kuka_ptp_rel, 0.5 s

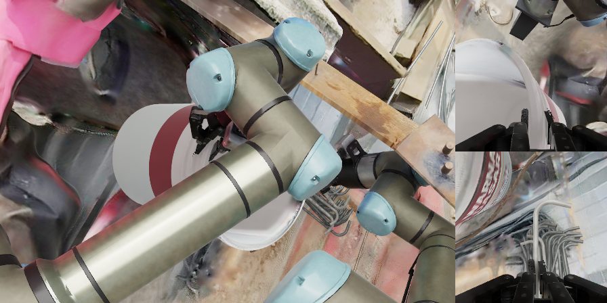R joints 84 -48 92 -123 -54 96, 643 14 76, -10 61 -79, 95 -18 -25, 6. L joints 67 -80 83 -67 -83 -45, 466 193 380, -37 30 -88, -26 87 41, 21. Camera 189 -23 1242, 32 19 -93, 52 -85 0

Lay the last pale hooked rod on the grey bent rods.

R: PTP_REL {A1 4.31, A2 2.66, A3 -4.35, A4 0.24, A5 -8.87, A6 3.32}
R: GRIP(0.0)
L: GRIP(0.3)
